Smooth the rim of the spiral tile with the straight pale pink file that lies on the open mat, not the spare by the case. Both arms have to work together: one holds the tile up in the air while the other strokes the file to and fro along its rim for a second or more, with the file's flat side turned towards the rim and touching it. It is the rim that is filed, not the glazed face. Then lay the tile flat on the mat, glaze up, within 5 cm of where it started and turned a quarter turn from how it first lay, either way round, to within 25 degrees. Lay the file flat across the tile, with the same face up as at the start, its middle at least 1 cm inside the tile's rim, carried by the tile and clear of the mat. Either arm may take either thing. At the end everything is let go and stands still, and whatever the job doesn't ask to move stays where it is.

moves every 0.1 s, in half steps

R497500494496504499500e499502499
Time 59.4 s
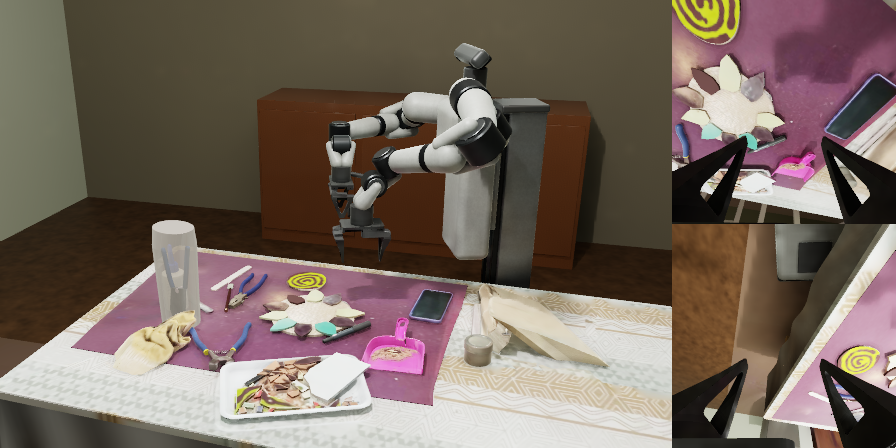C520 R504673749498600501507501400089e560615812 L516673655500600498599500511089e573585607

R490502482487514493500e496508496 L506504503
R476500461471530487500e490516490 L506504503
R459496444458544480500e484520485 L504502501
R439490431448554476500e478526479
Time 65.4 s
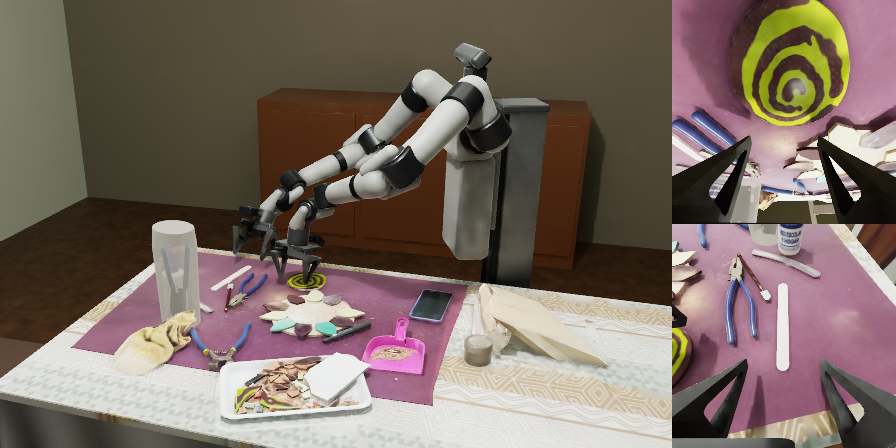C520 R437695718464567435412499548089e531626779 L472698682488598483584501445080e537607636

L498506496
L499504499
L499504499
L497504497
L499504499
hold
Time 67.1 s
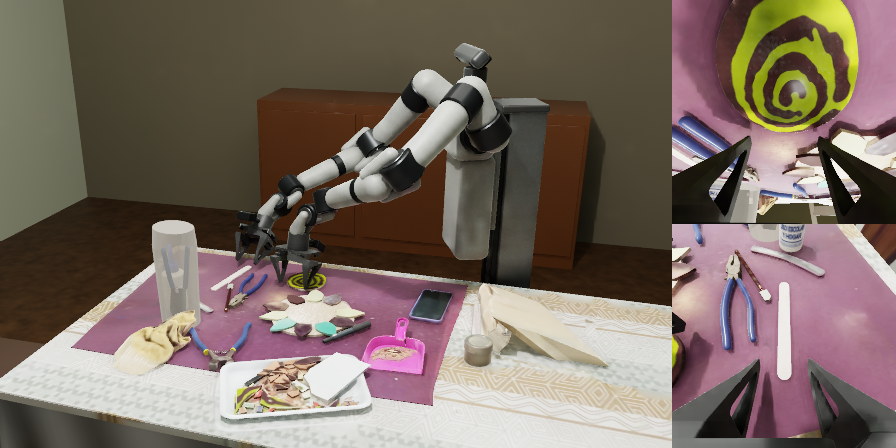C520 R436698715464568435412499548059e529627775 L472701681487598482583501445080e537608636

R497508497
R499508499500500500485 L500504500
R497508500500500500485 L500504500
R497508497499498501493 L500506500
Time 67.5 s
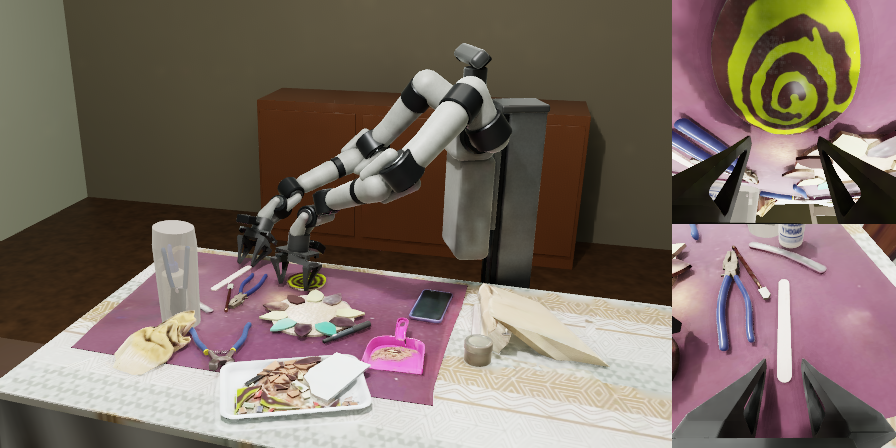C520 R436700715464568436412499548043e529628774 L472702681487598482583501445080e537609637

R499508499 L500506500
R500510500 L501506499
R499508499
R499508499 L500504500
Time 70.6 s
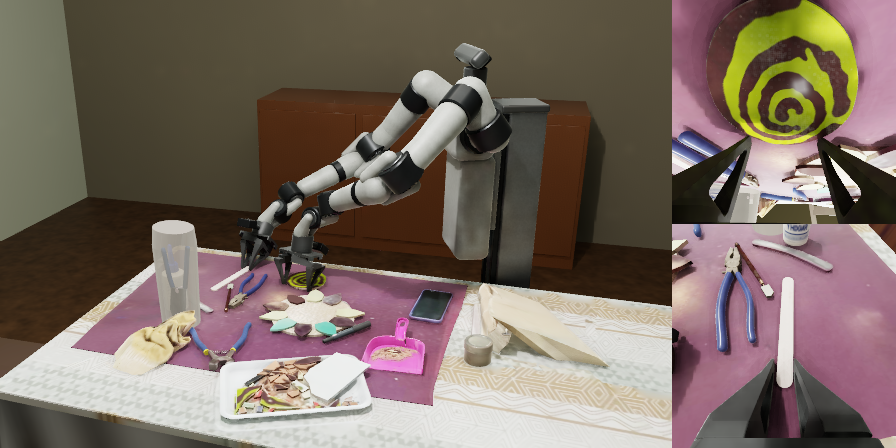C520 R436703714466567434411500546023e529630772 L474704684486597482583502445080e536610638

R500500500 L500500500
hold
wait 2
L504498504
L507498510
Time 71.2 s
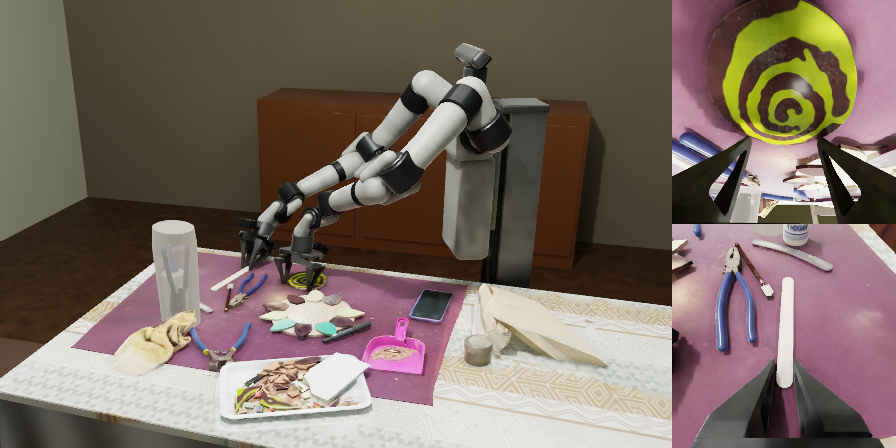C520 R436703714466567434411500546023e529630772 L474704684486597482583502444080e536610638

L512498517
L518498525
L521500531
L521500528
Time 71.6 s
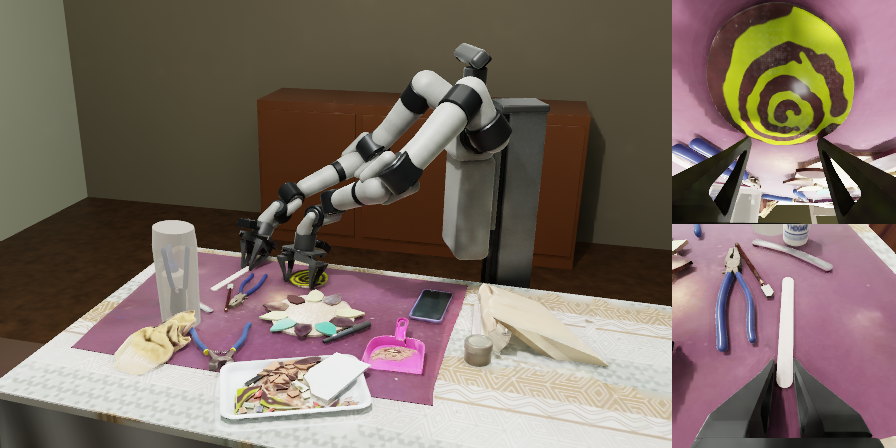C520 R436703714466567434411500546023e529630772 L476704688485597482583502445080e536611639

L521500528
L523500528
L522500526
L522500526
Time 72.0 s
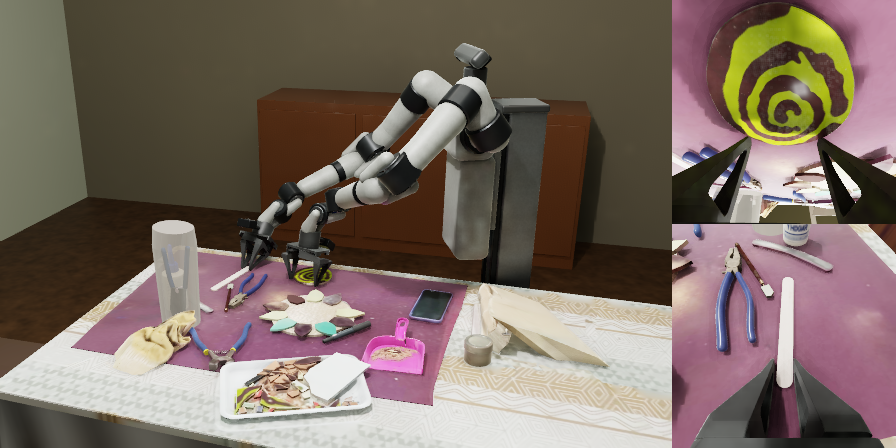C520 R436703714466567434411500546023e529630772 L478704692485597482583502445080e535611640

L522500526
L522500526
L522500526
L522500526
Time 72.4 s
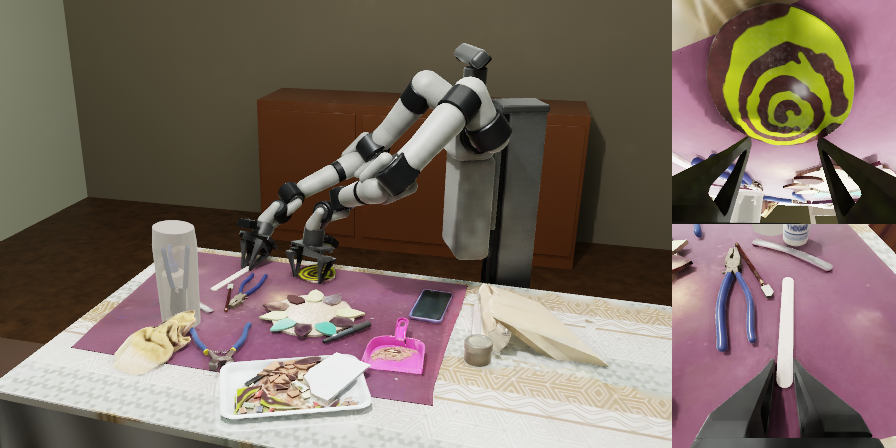C520 R436703714466567434411500546023e529630772 L481704697485597482583502445080e535612642

L523500528
L523500528
L522500526
L522500526
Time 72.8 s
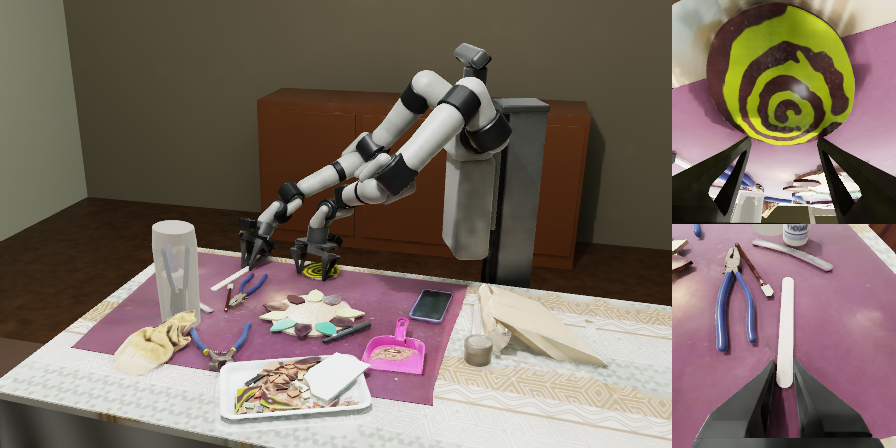C520 R436703714466567434411500546023e529630772 L484704701485597482583503445080e534613644

L523500528
L523500528
L525500529
L525502529
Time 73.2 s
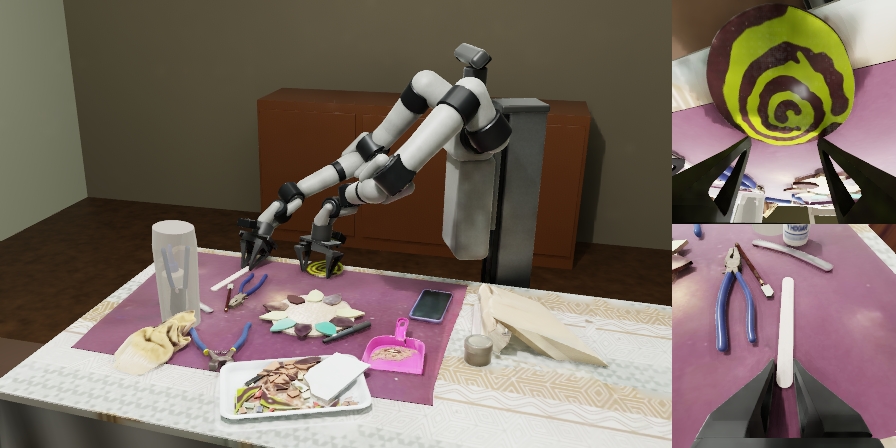C520 R436703714466567434411500546023e529630772 L487704705485597482583503445080e533614647

L523500528
L525502529
L525502526
L523502525
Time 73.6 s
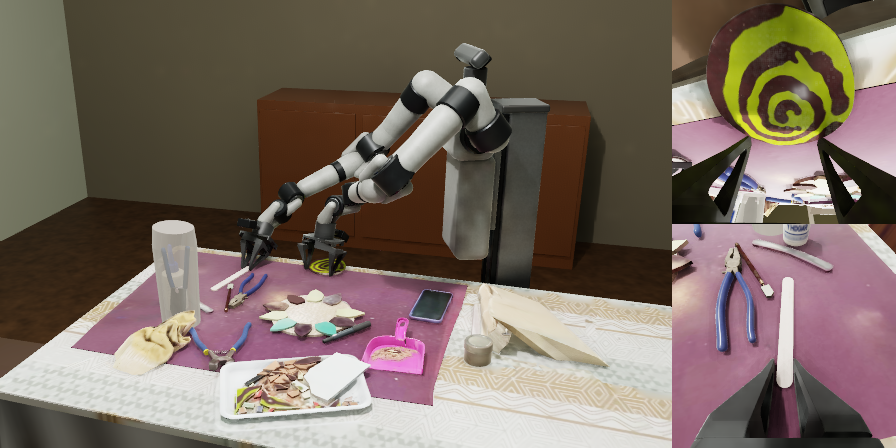C520 R436703714465567434411500546023e529630772 L488704709484597482583503445080e533615649

L516494512
L510488501
L504480493
L501478487
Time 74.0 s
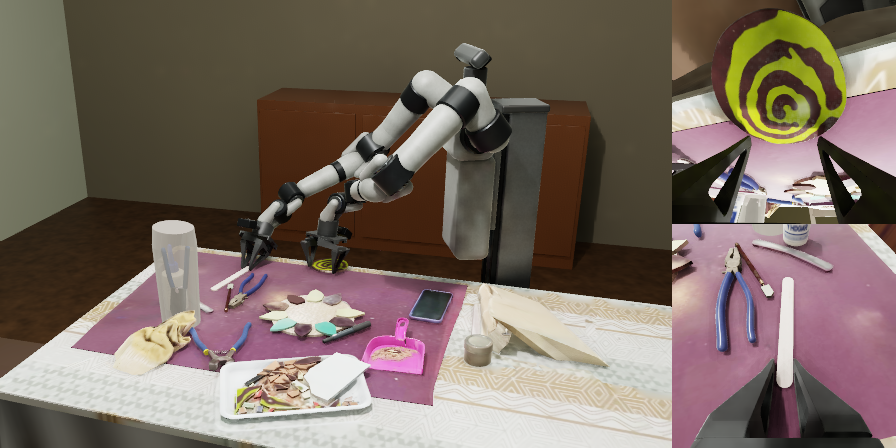C520 R436703714465567434411500546023e529630772 L490702710485597483583503444080e533614648

L497474489
L497474492
L497472494
L500472494
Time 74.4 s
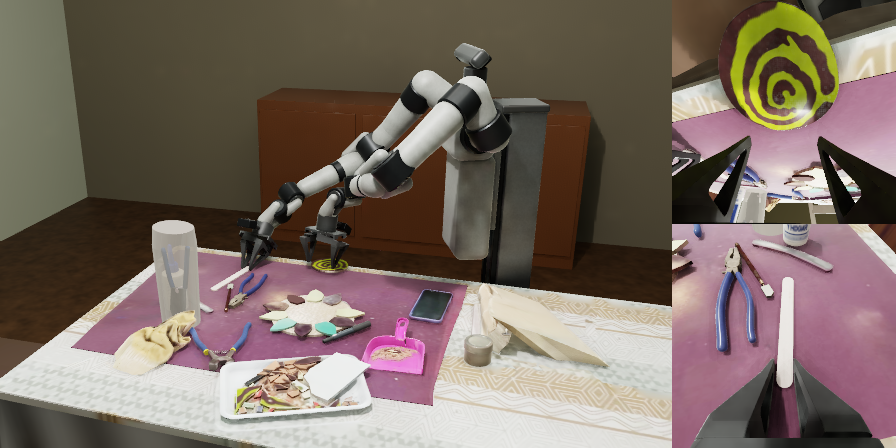C520 R436703714465567434411500546023e529630772 L490698709485597483583502444080e533611647

L498480496
L497490494
L501496496
L501496496
L501496496
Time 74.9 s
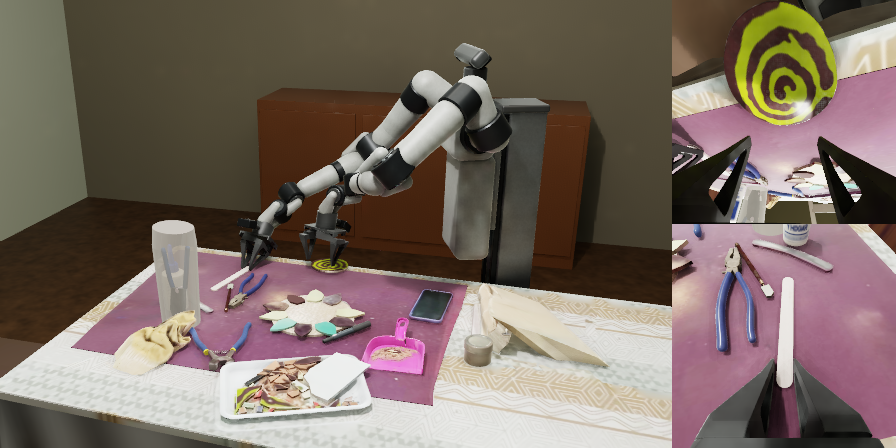C520 R436703714465567434411500546023e529630772 L490696709485597483583502444080e533610647

L501496496
L501496499
L501496501
hold
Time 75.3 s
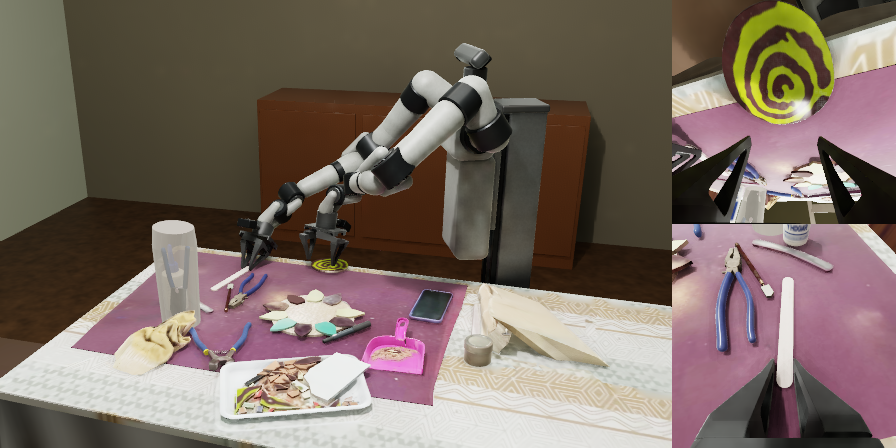C520 R436703714465567434411500546023e529630772 L490696709486597482583502444080e533610646

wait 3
R500490500500502500494
R501480501500502500494
R499474507503502500506
R493466510501504501507
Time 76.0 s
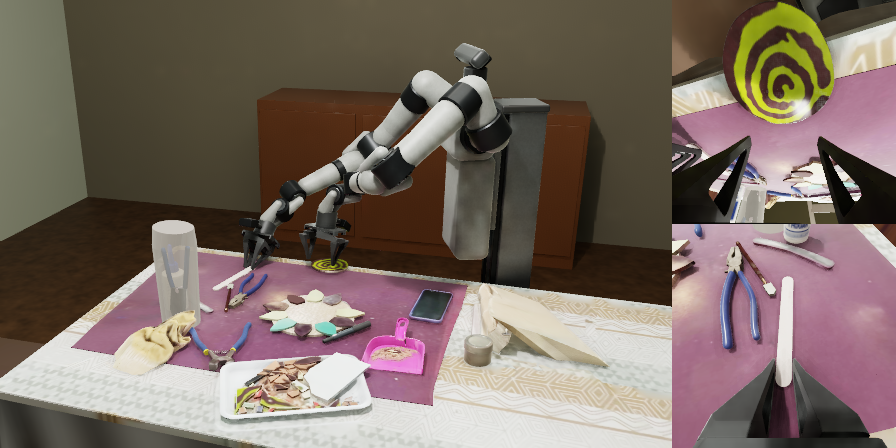C520 R438702714466568435412501548023e530629774 L490696709486597482583502444080e533610646

R492462509500504503514
R490460510502502504510
R492470512502502504515
R492476512500502503511
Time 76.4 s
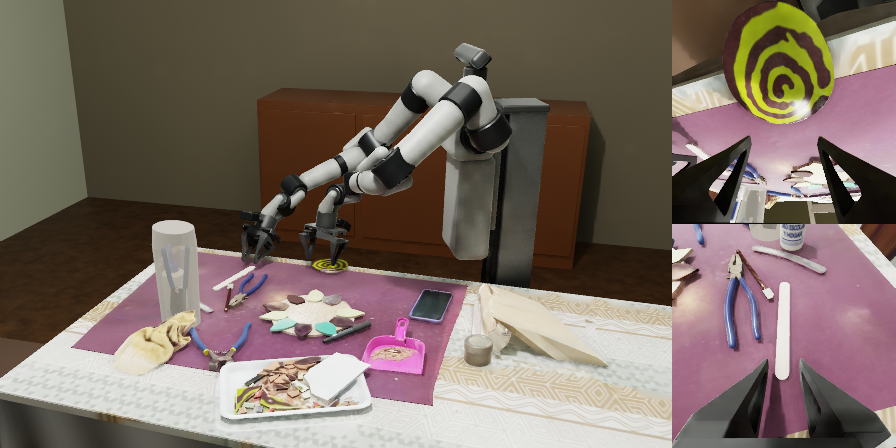C520 R438698716464568436413500549041e531627778 L490696709486597482583502444080e533610646

R493482510501502501506
R495482509
R494478506
R492480506
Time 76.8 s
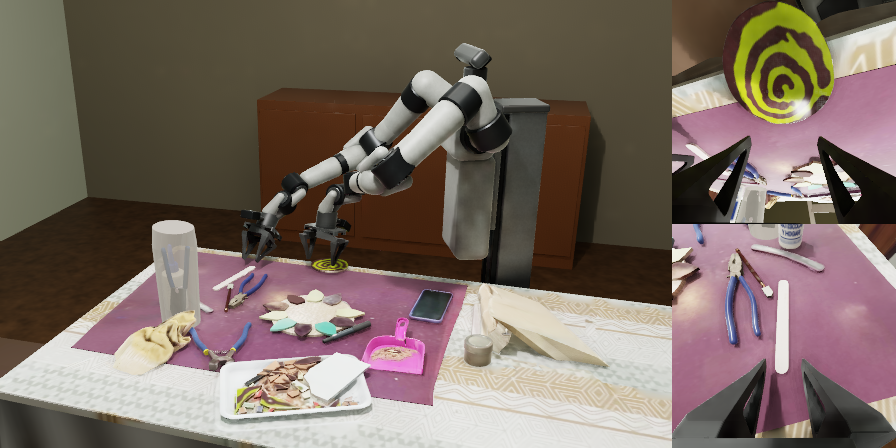C520 R439698718464568436413500550043e531627779 L490696709486597482583502444080e533610646

R492484503
R492484500
R491484497
R491484497
R490484499
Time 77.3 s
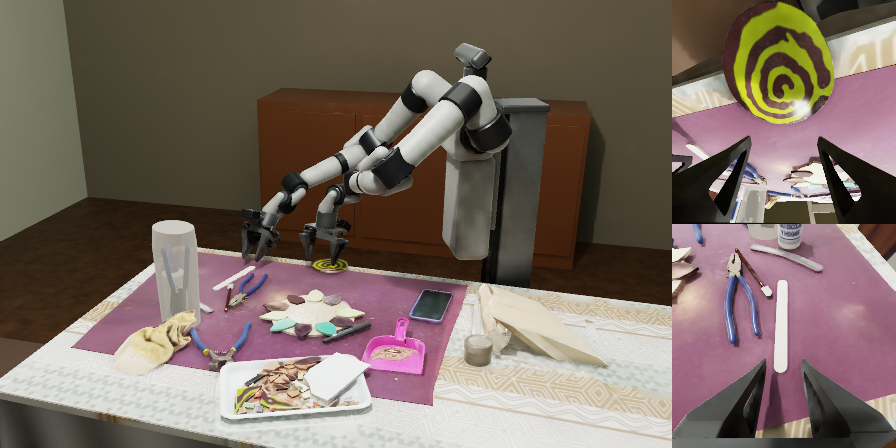C520 R438697718463568437413500550043e531627779 L490696709486597482583502444080e533610646

R493486499
R497492500
R499496501
hold
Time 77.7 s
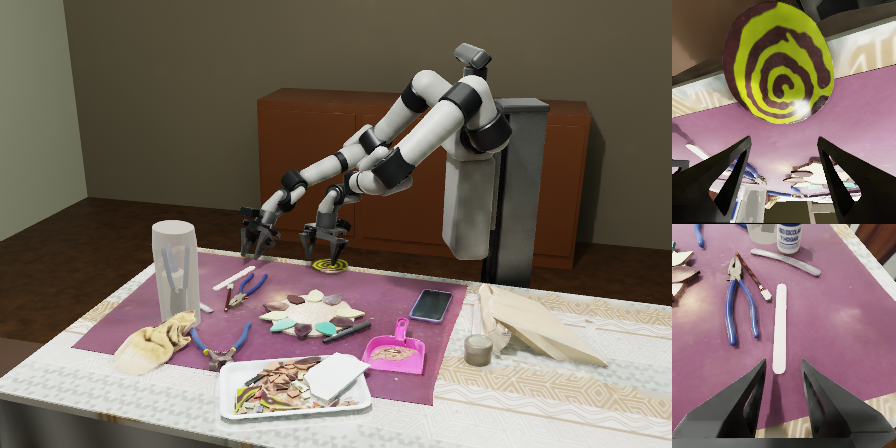C520 R438696718463568436413499550043e531626779 L490696709486597482583502444080e533610646

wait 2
R500504494
R500510489
R500510492
R501512490500502500500
R500514494
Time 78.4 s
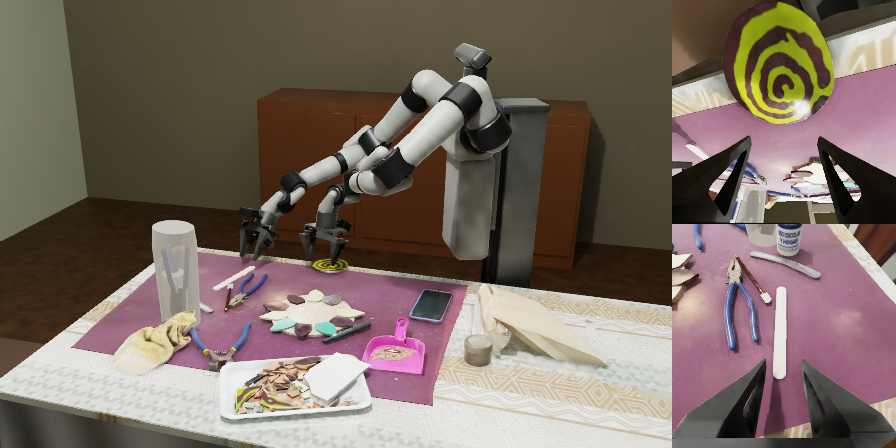C520 R437696716462567437414499550043e531626778 L490696709486597482583502444080e533610646

R503516491
R504518496
R503518497
R503518497
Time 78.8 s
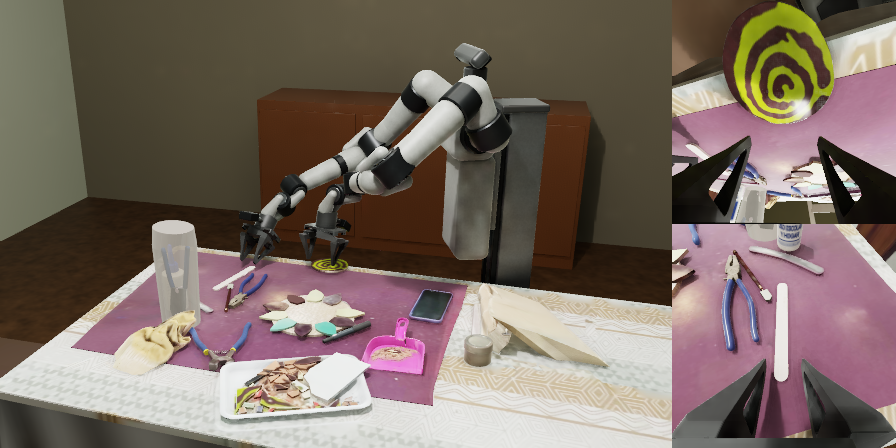C520 R438698715462568437414499551043e531627777 L490696709486597482583502444080e533610646

R503514494
R500512497
R500512500
R500512500
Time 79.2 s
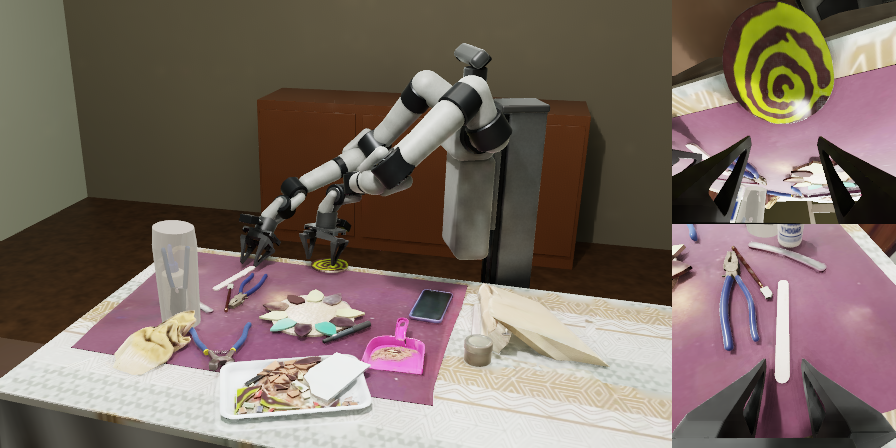C520 R438700715462568437414499551043e530628776 L490696709486597482583502444080e533610646

R501512499
R501510499
R501510499
R500512500
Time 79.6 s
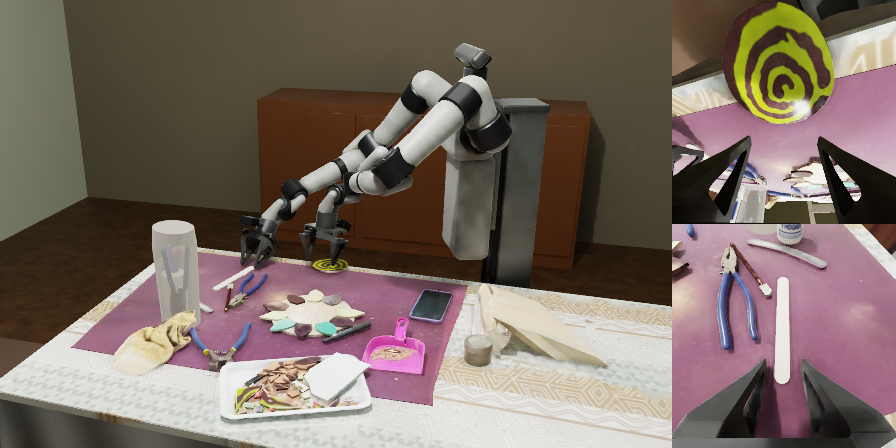C520 R438701715462568437414499551043e530629775 L490696709486597482583502444080e533610646

R500512500
R501512499
R503512497
R503508497
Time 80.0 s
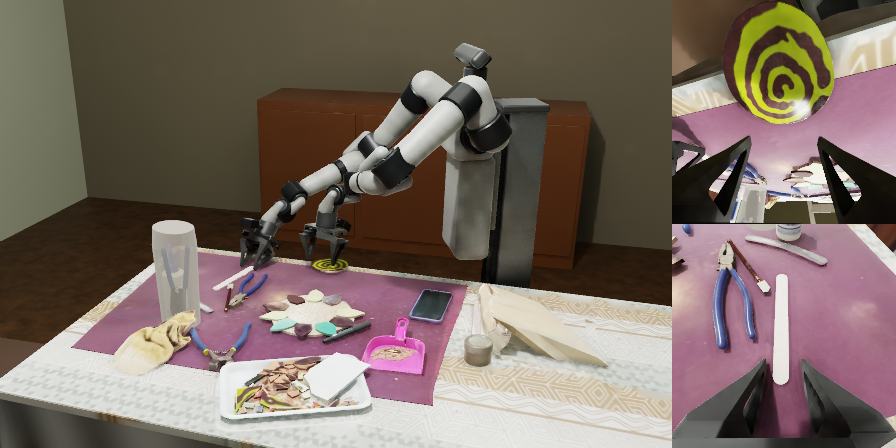C520 R437703715462568438414498551043e530629775 L490696709486597482583502444080e533610646

R503506497
R503504497
R503506497
R503506500
R504506498
R504504498
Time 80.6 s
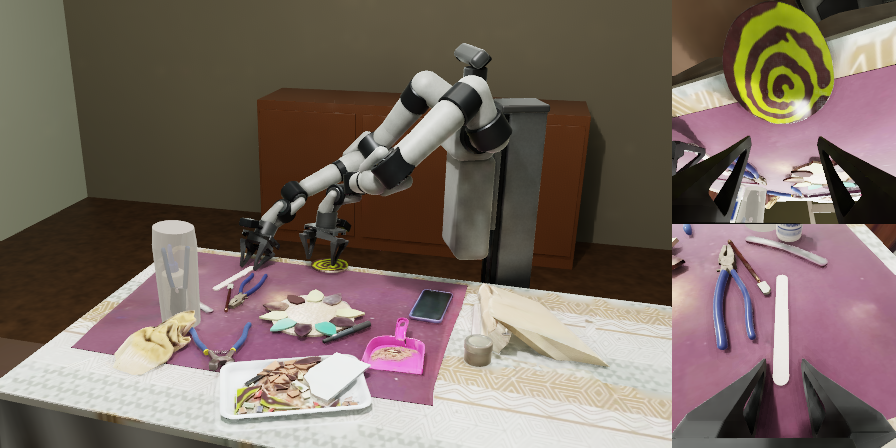C520 R437703715462568437414499551043e530630774 L490696709486597482583502444080e533610646

R503504500
R503504500
R503504500
R503504500
R503504500
R503504500
hold
R501502499499502499494
R503504500499500499494
R501502499500500500489
R501502501501502501492
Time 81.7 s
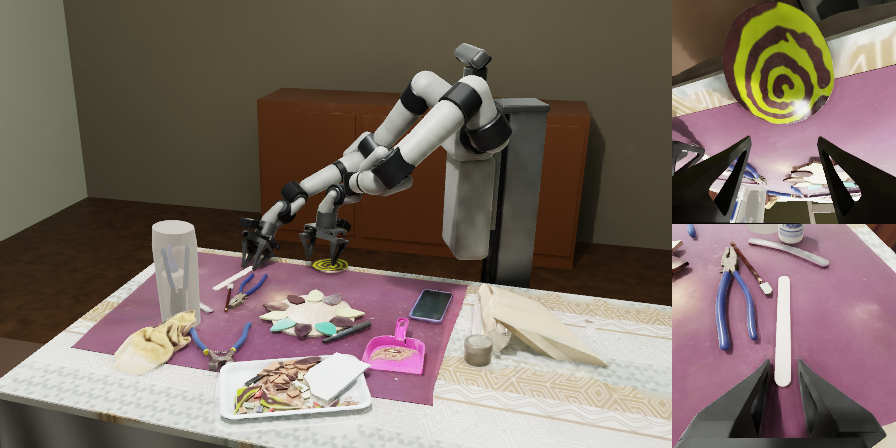C520 R438703714462567436414500550033e530630774 L490696709486597482583502444080e533610646

R501504501500502500489
R503504500500500500493
R503504503500500500489
R502504504501500501493
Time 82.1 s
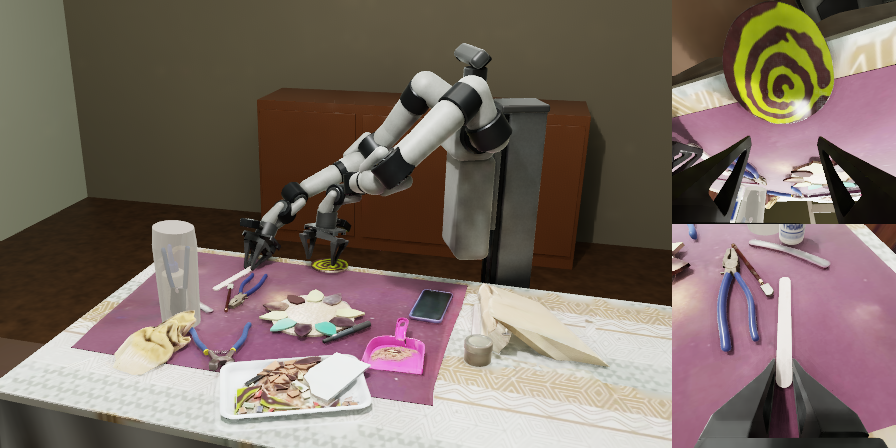C520 R438703714462567436414500551020e531630774 L490696709486597482583502444080e533610646

R502504504
R500502503
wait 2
R500502503503500500491
R500502503503500500491
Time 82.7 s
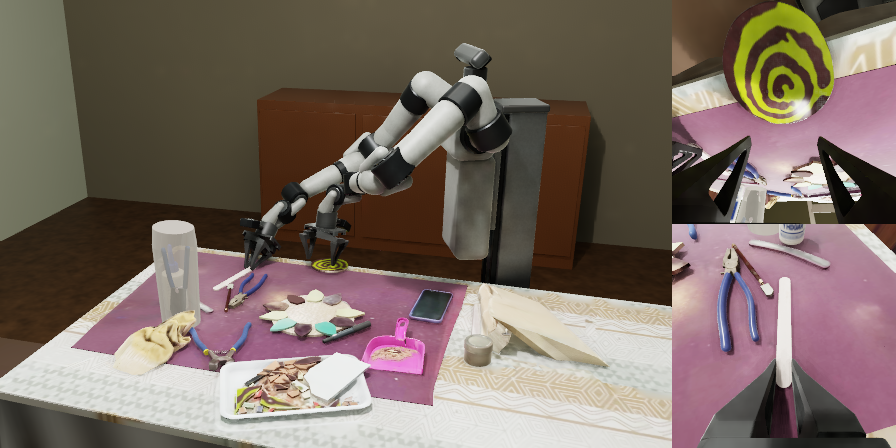C520 R438703714462566436414500550018e531630774 L490696709486597482583502444080e533610646

R502504504503502500492
R502504504
R500502503
hold
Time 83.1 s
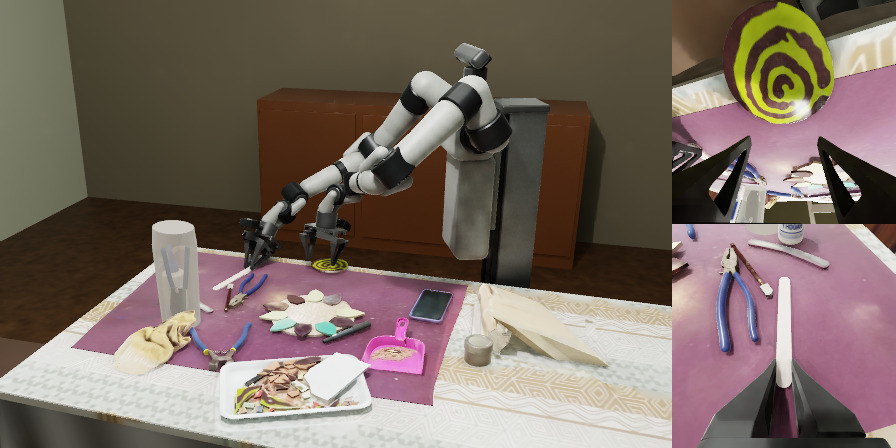C520 R438703714462567436414499551018e531630775 L490696709486597482583502444080e533610646

R503502503
R502502504
hold
R501498501
R501492501
R504484501
R504478504
R500472503
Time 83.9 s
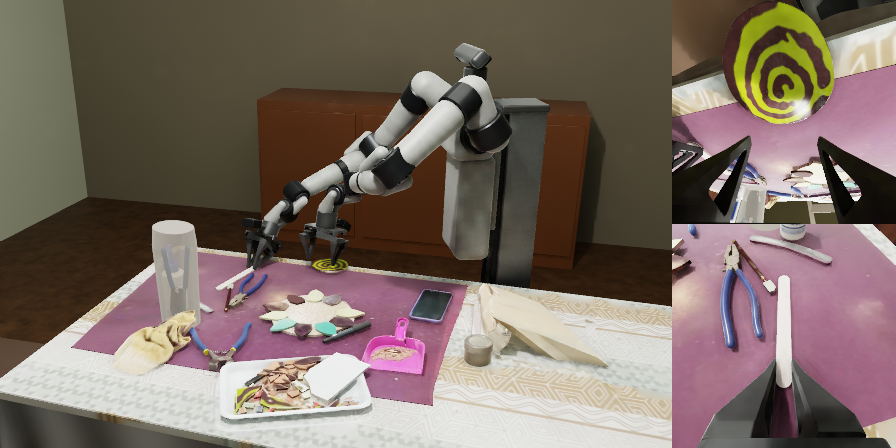C520 R440703714463568437414500551018e531630776 L490696709486597482583502444080e533610646

R496466502
R493460499
R493458499
R491466497
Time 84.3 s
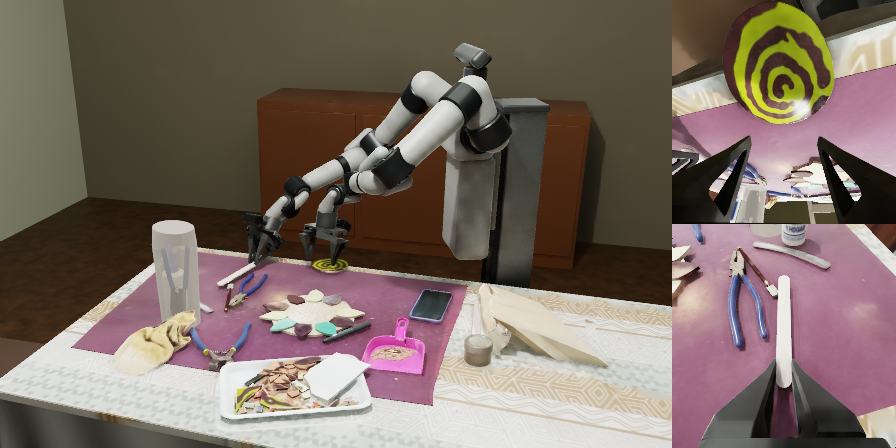C520 R441699715463568437414501552018e532628779 L490696709486597482583502444080e533610646

R492478500
R490482499
R490480496
R490480496
R490480496
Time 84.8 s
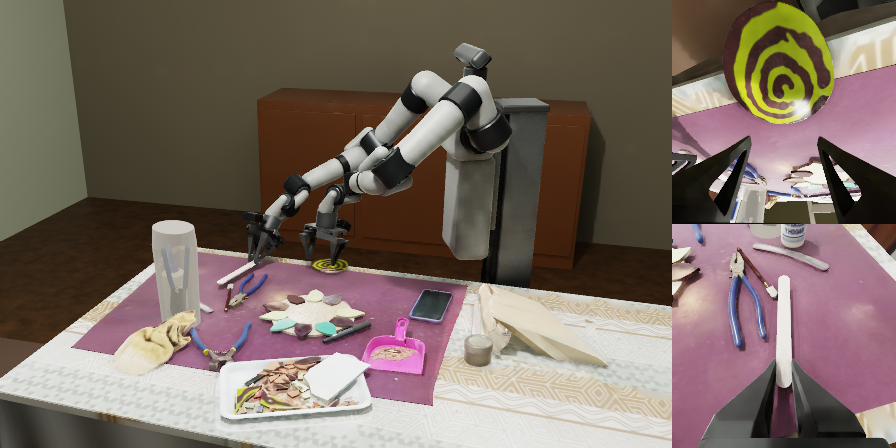C520 R440698715462568437414500551018e532628779 L490696709486597482583502444080e533610646

R493484496
R496492499
R497496500
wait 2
R504492501 L494494494506494500494
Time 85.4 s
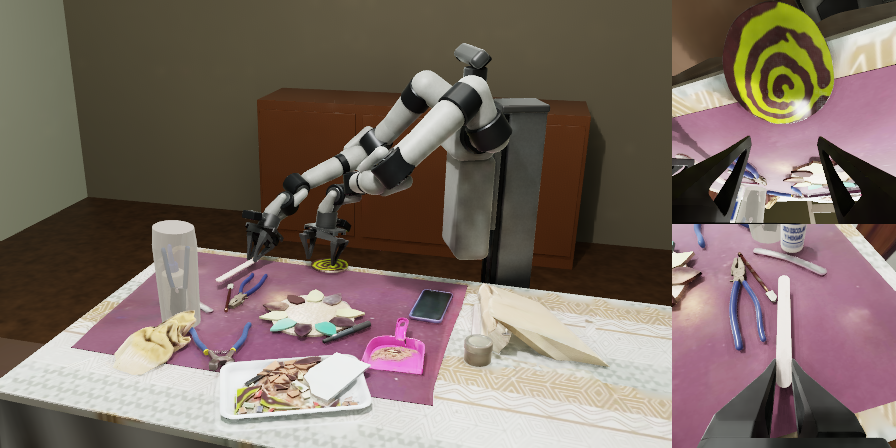C520 R440697715462568437414500551018e532627779 L490696709486597482583502444080e533610646

R509488503 L488486489511490497494
R513490504 L484486485515490495495
R516494507 L485488486518492495500
R517492505 L490492488517492494500
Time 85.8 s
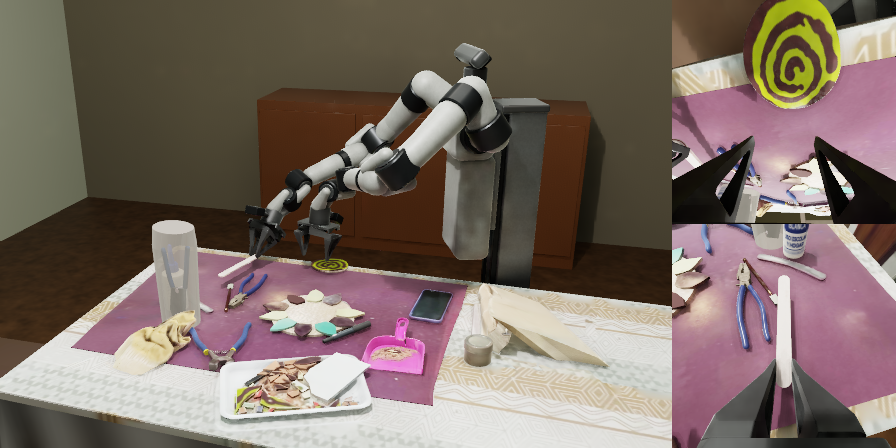C520 R442693715462567437414499551018e533626783 L486691706490599492587505451072e535609640

R517492505 L488490486515490495500
R517494505500498500490 L490490488515490495500
R516496507 L488490489518492495500
R519498507501492499490 L487492488518492495494
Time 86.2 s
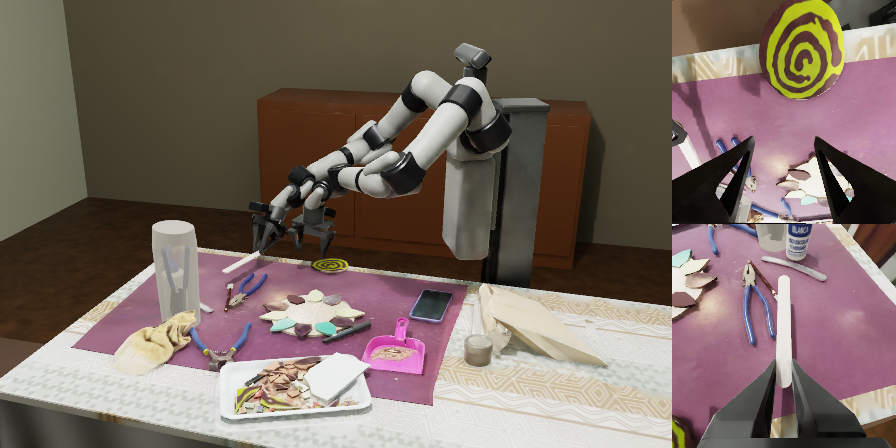C520 R445691716462567436414499550018e535624786 L483688703494600503591507458070e538610635

R521496504500488497490 L488494486515490495494
R520494502499486499490 L490494488515490495495
R517490502500486500490 L487492490518492495500
R520494502500484500490 L484492488518492495500
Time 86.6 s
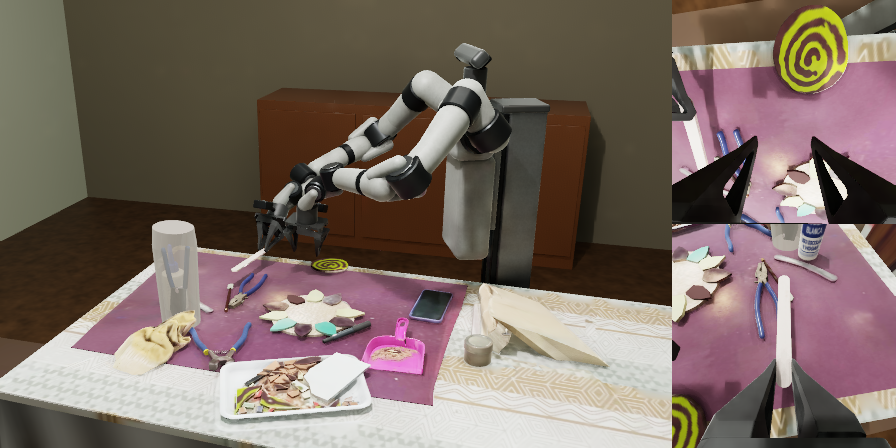C520 R448690717468567433410500543018e536622788 L480685700497599514594508466064e540611631

R520494502500484500490 L485494486515490495500
R518494504501486501490 L488496486515490495500
R520494502501484501490 L485494486515490495500
R520494502500484500490 L483496483515490495494
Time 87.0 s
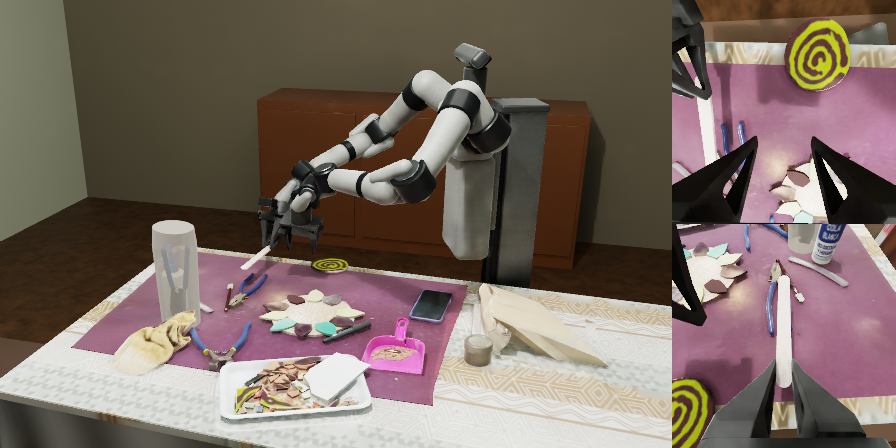C520 R452688718475567430406499534018e536620790 L477682698499597525596508473062e543612627

R520496505501486499490 L483496483518490495494
R521498504501486499490 L483500481517490494495
R521496501500484500490 L484504479515490495500
R521496504500484500490 L484502482515490495500
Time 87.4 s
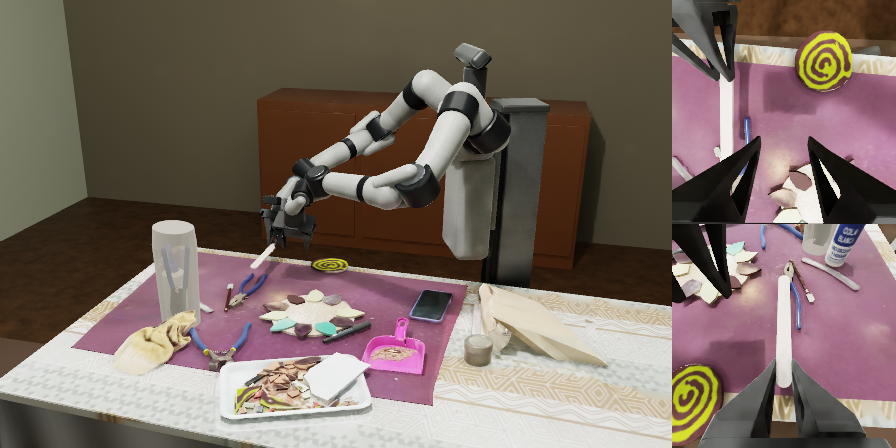C520 R455687718481567428403500525018e537618792 L473680695500593536598507480056e544614625

R521498504500486500490 L484502482515488495500
R514500502500490500490 L488504486508492497500
R514500502501490499490 L491506489508494497500
R516500501501490499490 L490502490511494497500
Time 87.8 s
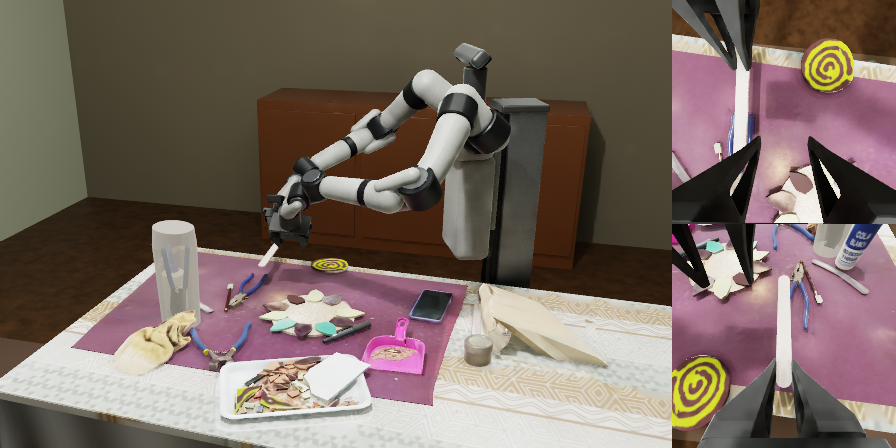C520 R458687719486567427402500519018e538617793 L470680693501590543599507485056e546616624

R514500502501490501490 L488504486510492496500
R516500501500490500490 L490506488510492496494
R516502501501490499490 L490506490510494496494
R514502502501492499490 L491504489508494497500
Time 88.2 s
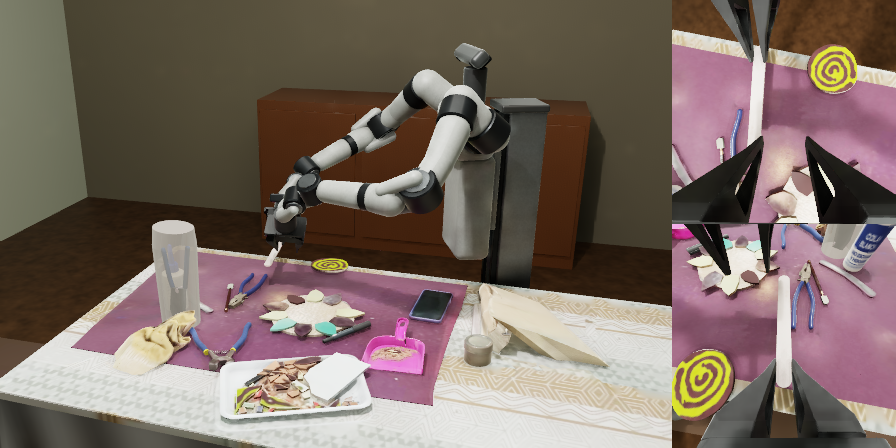C520 R460686720490567427401499513018e538616794 L468679690500587549599505491050e546617624

R513500501500492500490 L494504492507496498500
R513500501500492500490 L494506494507496498500
R513502501501492499490 L493506490507494496500
R511502500501492499490 L494506492507496496500
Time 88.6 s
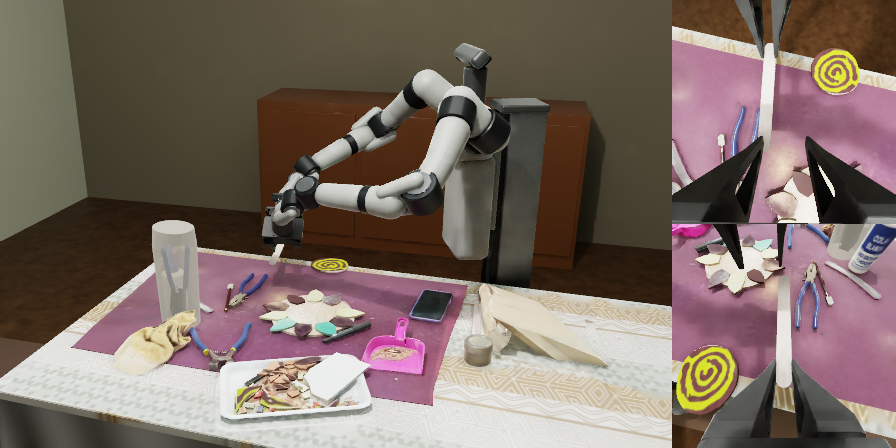C520 R461686720493567426400499510018e538616794 L466679689499585553600505494050e547618624

R511500500500494500490 L494504494507496498500
R510502501500494500490 L497506494506496497500
R510504501500494500490 L498506496506498497500
R510504501501494499490 L496506496506498497500
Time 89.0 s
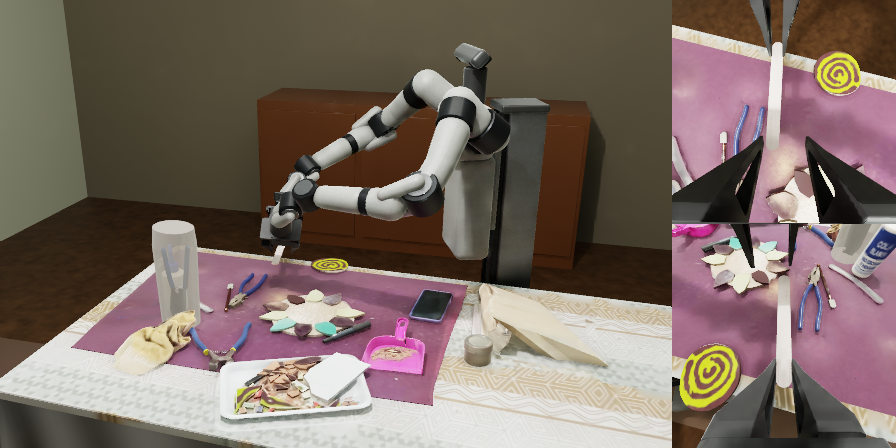C520 R462685720494567426400499507018e539615795 L465679688499583556600504496050e547619623

R511504503501494499490 L496506496506498497500
R513504504501494499490 L496506496507496496500
R513504504501492499490 L497504497508496497500
R511502503501492499490 L497504497508498497500
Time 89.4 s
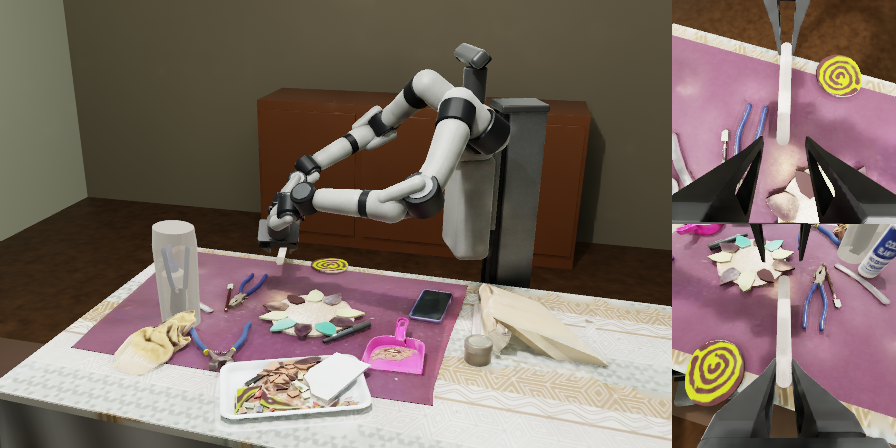C520 R464686720497567426400499503018e539615795 L463678686498581559600503499050e547619624

R509502503 L497506497506498497500
R507504501 L499506499
R506506503 L502504504
R504504498 L503504503
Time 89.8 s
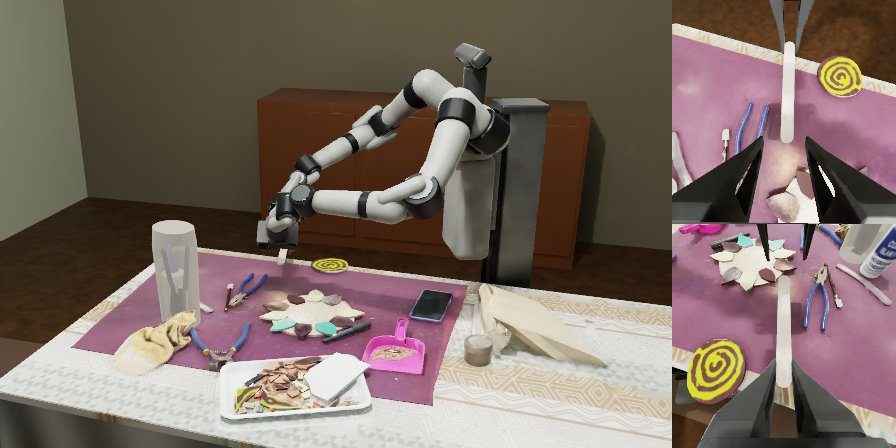C520 R464686721498567426400499503018e539615795 L463679686498580560600502500050e547620624

R506504500 L503506503
R504504498 L501504501
R504502498
hold
